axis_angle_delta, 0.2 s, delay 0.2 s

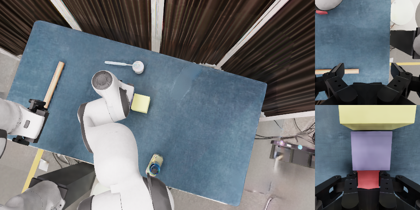R 526 81 21, 0 0 -100, -100 -8 0, 30. L 326 248 301, -4 1 -100, -100 1 4, 85. Camera 403 -150 1107, 13 4 -99, 30 -95 0

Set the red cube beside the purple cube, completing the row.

right position: -0.1 -0.1 2.8; rotation: -0.23 0.04 0.97 0.2; gripper: 5.1
